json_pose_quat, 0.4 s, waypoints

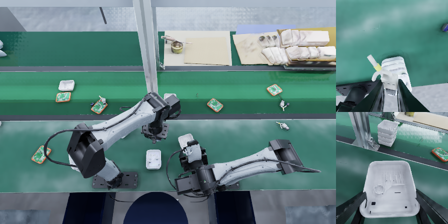R 123 -102 107, 86 19 -47, 28 -95 12, 65. L 159 49 135, -11 8 -99, -22 -97 -5, 21. Camera -103 -5 866, 47 0 -88, 1 -100 1
{"right": {"position": [0.123, -0.102, 0.107], "rotation": [0.021, -0.844, -0.152, -0.513], "gripper": 0.065}, "left": {"position": [0.159, 0.049, 0.135], "rotation": [0.032, -0.992, 0.111, 0.058], "gripper": 0.021}}

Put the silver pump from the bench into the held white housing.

{"right": {"position": [0.106, -0.074, 0.111], "rotation": [0.060, -0.841, -0.106, -0.527], "gripper": 0.059}, "left": {"position": [0.144, -0.006, 0.160], "rotation": [-0.011, -0.992, -0.082, 0.093], "gripper": 0.015}}
